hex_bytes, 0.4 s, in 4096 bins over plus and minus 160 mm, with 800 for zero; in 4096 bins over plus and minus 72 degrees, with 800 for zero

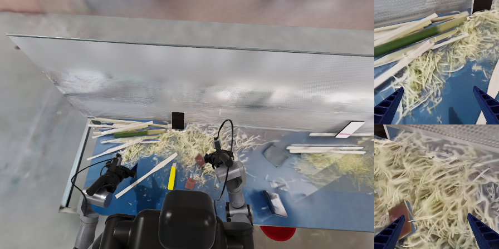R 180 1086 341, -11 78 62, 97 -4 22, 94. L -314 1083 285, 26 59 76, 94 1 -34, 103. Camera 1197, 2 90 43, 100 -2 0

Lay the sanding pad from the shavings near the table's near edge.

6DD54695789958770A37A800800800800800800000
